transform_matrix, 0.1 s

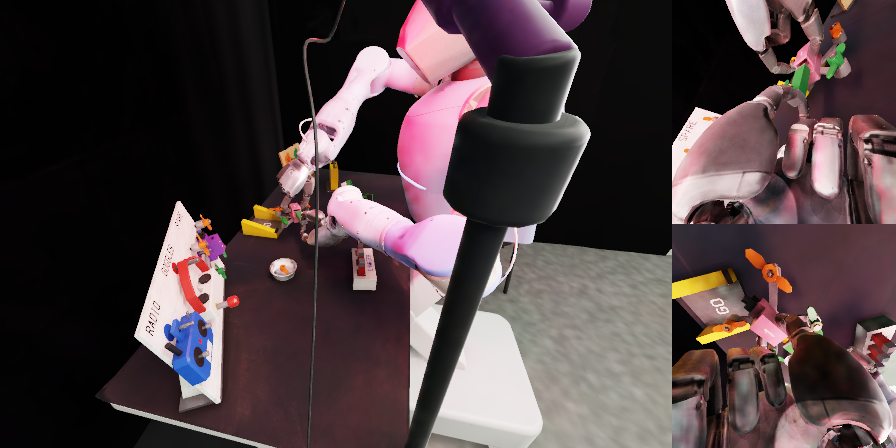R 494 3 100, 14 -19 -97, -86 -51 -2, 27, tips -51 -71 199, -48 -107 199, -28 -75 101, -8 -76 93, 11 -84 84. L 445 86 106, 65 -76 -10, -6 8 -100, 15, tips -44 84 192, -44 106 191, -28 79 96, -7 80 91, 13 87 82. Camera 236 816 597, 12 -82 -55, -99 -15 0
right matrix: 0.495 -0.857 0.142 0.494 -0.835 -0.514 -0.194 0.003 0.239 -0.022 -0.971 0.100; gripper: 0.027; thumb: -0.051 -0.071 0.199; index: -0.048 -0.107 0.199; middle: -0.028 -0.075 0.101; ring: -0.008 -0.076 0.093; little: 0.011 -0.084 0.084
left matrix: -0.762 -0.055 0.645 0.445 -0.648 0.079 -0.758 0.086 -0.009 -0.995 -0.096 0.106; gripper: 0.015; thumb: -0.044 0.084 0.192; index: -0.044 0.106 0.191; middle: -0.028 0.079 0.096; ring: -0.007 0.080 0.091; little: 0.013 0.087 0.082

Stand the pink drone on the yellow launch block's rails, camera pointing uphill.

right matrix: 0.495 -0.857 0.141 0.493 -0.835 -0.514 -0.194 0.003 0.239 -0.022 -0.971 0.100; gripper: 0.019; middle: -0.028 -0.074 0.101
left matrix: -0.763 -0.058 0.644 0.446 -0.646 0.079 -0.759 0.083 -0.007 -0.995 -0.097 0.106; gripper: 0.006; thumb: -0.044 0.083 0.192
